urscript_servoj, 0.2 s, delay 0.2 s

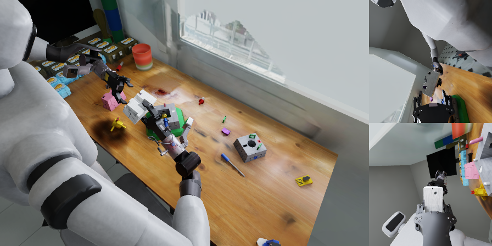R joints 20 47 -59 -93 129 51 41, 301 -4 198, 5 92 38, -24 38 -89, 54. L joints -56 75 86 -105 -7 -60 -12, 299 98 219, -4 -100 -8, -54 9 -84, 70. Camera 49 -447 735, 45 43 -78, 69 -73 0
servoj([0.3468, 0.8209, -1.0272, -1.6266, 2.2499, 0.8844, 0.7232]) # right
rq_move(61) # right
servoj([-0.9851, 1.3145, 1.4984, -1.8282, -0.1202, -1.0405, -0.2053]) # left
rq_move(2) # left

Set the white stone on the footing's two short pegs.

servoj([0.3638, 0.8258, -1.0495, -1.6288, 2.2539, 0.8770, 0.7404]) # right
rq_move(206) # right
servoj([-1.0703, 1.3519, 1.4428, -1.9210, -0.0500, -0.9677, -0.2953]) # left
rq_move(0) # left
